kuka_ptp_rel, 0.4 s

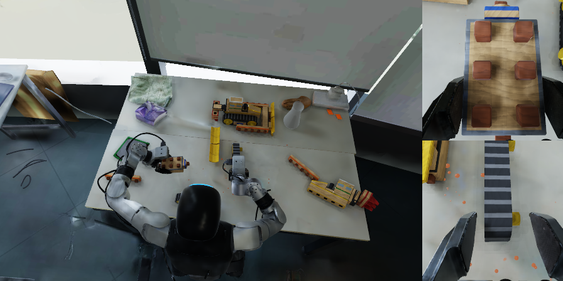R joints -35 -41 19 -29 112 53 -85, 312 -129 78, 71 -3 -71, 3 -100 8, 49. L joints -63 72 -60 25 -45 3 -77, 312 170 88, 5 -70 -72, -100 -9 2, 63. Camera -153 -39 1107, 51 3 -86, 7 -100 0

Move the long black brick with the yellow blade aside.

R: PTP_REL {A1 -0.28, A2 0.26, A3 0.46, A4 -0.16, A5 -0.60, A6 -0.45, A7 -0.21}
R: GRIP(51.3)
L: PTP_REL {A1 0.04, A2 0.16, A3 0.06, A4 -0.29, A5 -0.06, A6 0.11, A7 0.04}
L: GRIP(22.7)
